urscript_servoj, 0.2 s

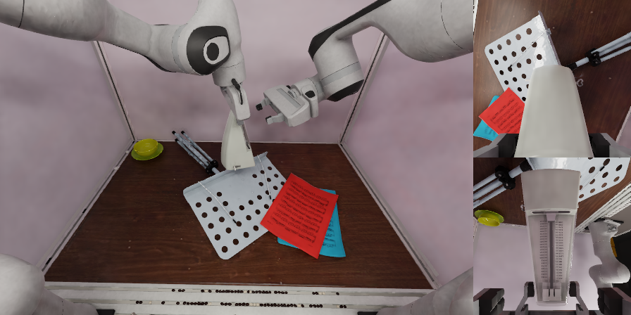R joints 24 8 -9 -119 75 101 100, 487 -81 359, -25 91 -34, -96 -26 0, 76. L joints -7 6 -33 -111 -3 124 -99, 463 6 362, 5 -17 -98, 96 27 0, 52. Camera -87 4 652, 77 0 -64, 1 -100 1
servoj([0.4233, 0.1454, -0.1563, -2.0713, 1.3058, 1.7649, 1.7375]) # right
rq_move(6) # right
servoj([-0.1232, 0.1075, -0.5821, -1.9291, -0.0494, 2.1661, -1.7296]) # left
rq_move(84) # left

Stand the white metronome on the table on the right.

servoj([0.4268, 0.1466, -0.1503, -2.0739, 1.3114, 1.7737, 1.7356]) # right
rq_move(0) # right
servoj([-0.1209, 0.1092, -0.5842, -1.9265, -0.0476, 2.1642, -1.7301]) # left
rq_move(219) # left
